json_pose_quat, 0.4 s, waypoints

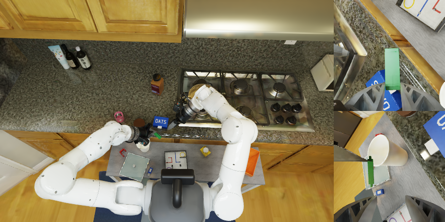R 409 30 129, -32 65 -69, 63 -40 -67, 30. L 376 125 112, 33 -55 -77, -49 60 -63, 17. Camera -99 27 1172, 51 2 -86, 2 -100 -1
{"right": {"position": [0.409, 0.030, 0.129], "rotation": [0.395, -0.836, -0.380, 0.014], "gripper": 0.030}, "left": {"position": [0.376, 0.125, 0.112], "rotation": [0.071, -0.303, 0.891, -0.331], "gripper": 0.017}}

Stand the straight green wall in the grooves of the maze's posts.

{"left": {"position": [0.391, 0.100, 0.108], "rotation": [0.088, -0.258, 0.899, -0.344], "gripper": 0.000}}
